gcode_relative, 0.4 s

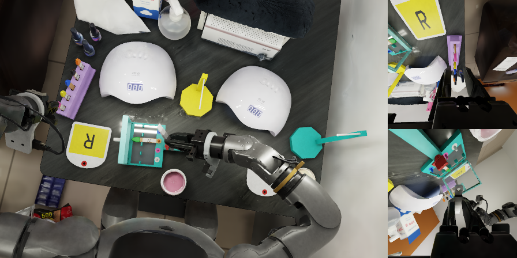R 223 13 113, 2 89 -46, -84 27 48, 13. L 253 285 128, 33 -7 -94, 19 98 0, 22. Camera 146 30 859, 15 -9 -99, 17 -98 11

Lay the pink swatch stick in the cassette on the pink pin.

T1 G91 G1 X-7.1 Y10.1 Z-10.8 A-7.8 B-2.5 C5.4 S8.0
T2 G91 G1 X0.0 Y0.0 Z0.0 A0.0 B0.0 C0.0 S22.4
